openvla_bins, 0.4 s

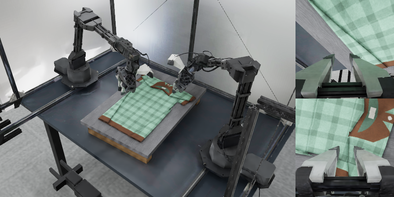R 133 -43 1423, -46 57 68, 38 -56 73, 25. L -131 -35 1388, -32 74 59, 39 67 -63, 26. Camera 989, 0 -79 -62

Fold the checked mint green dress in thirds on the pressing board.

128 128 128 128 128 128 105 140 114 148 114 183 137 107
